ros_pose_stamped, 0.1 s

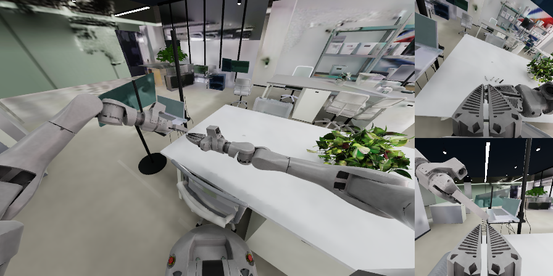R 596 120 254, 57 81 -14, 81 -58 -4, 13. L 611 140 284, 49 -64 -59, -53 -76 39, 11. Base. Camera 53 25 667, 78 -2 -62, -2 -100 0
right_pose: {position: {x: 0.5960, y: 0.1197, z: 0.2544}, orientation: {x: -0.678, y: -0.335, z: -0.576, w: 0.311}}
right_gripper: {position: 0.0129}
left_pose: {position: {x: 0.6107, y: 0.1402, z: 0.2836}, orientation: {x: 0.872, y: -0.184, z: 0.345, w: 0.296}}
left_gripper: {position: 0.0109}
base: {forward: 0.0000, left: 0.0000, turn_left: 0.000}

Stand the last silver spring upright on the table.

right_pose: {position: {x: 0.6086, y: 0.1253, z: 0.2633}, orientation: {x: -0.641, y: -0.296, z: -0.635, w: 0.312}}
right_gripper: {position: 0.0000}
left_pose: {position: {x: 0.6216, y: 0.1417, z: 0.2958}, orientation: {x: 0.862, y: -0.246, z: 0.367, w: 0.250}}
left_gripper: {position: 0.0047}
